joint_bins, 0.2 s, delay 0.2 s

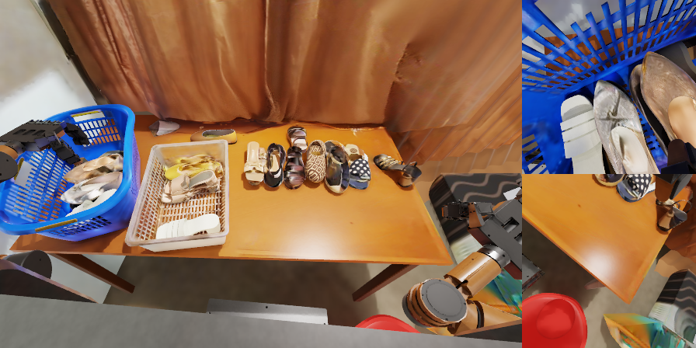R joints 85 -94 48 88 -100 -122 -71, 450 -541 252, 56 2 -83, -2 100 2, 150, tips -94 -46 167, -184 -207 115, -161 -231 111, -37 -90 43, -19 -109 35. L joints 75 78 -132 -89 -27 34 25, 642 760 184, -5 -18 -98, 74 65 -16, 97, tips -94 63 158, -137 165 149, -113 186 147, -37 90 43, -18 109 35. Torso joints 609. Base. Head 4 50. Camera 95 3 797, 64 6 -77, 8 -100 -1

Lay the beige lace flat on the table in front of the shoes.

128 128 128 128 128 128 128 255 128 128 128 128 128 128 128 128 128 128 128 128 128 128 128 128 128 128 128 128 128 128 170 128 128 128 128 128 128 128 128 128 128 128 128 128 128 128 128 128 128 128 128 128
